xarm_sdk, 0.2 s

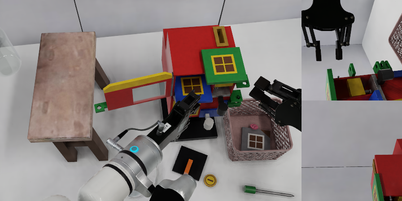R 382 -142 307, 73 69 -1, 0 -1 -100, 29. L 397 -33 242, 65 -70 -30, -21 22 -95, 0. Camera 109 81 834, 46 -6 -88, -12 -99 0
right.set_servo_cartesian([382.1, -142.0, 306.6, -90.3, -0.3, -46.7])
right.set_gripper_position(405)
left.set_servo_cartesian([397.2, -33.2, 242.3, -107.4, -0.2, -136.9])
left.set_gripper_position(0)

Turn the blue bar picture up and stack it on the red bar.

right.set_gripper_position(422)
left.set_servo_cartesian([419.6, -37.1, 243.4, -107.3, 0.0, -136.8])
